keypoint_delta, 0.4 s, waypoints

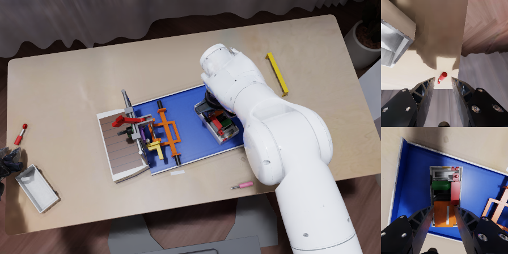R 76 929 367, 3 100 -2, -83 1 -56, 41. L -558 965 250, 1 69 72, -100 1 0, 32. Camera 999, 0 95 32, 100 0 0

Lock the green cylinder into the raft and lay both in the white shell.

R504502495460501486528500532 L500500500495500500504500500
